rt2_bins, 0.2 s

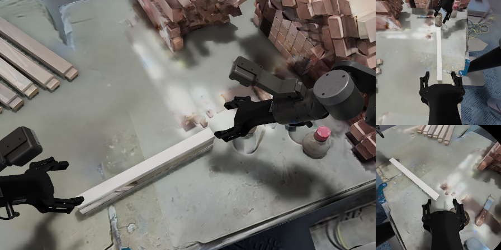R 425 -190 105, 52 49 -70, 69 -73 0, 71. L 416 154 160, 3 -72 -69, -100 -4 0, 71. Camera 125 59 766, 43 -22 -87, -46 -89 0

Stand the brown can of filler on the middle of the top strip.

0 128 120 128 128 128 122 0 128 128 128 128 128 128 0
